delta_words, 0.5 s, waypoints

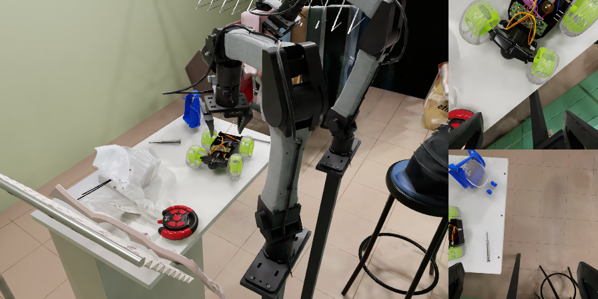R 146 371 1113, -40 89 23, 50 0 86, 98. L 3 500 797, -5 99 9, 97 2 23, 71. Camera 670, 0 58 82, 100 0 0

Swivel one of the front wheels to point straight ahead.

L right 24 down 55 away 27 tipnear 6 cw 13 tipright 2 close 1
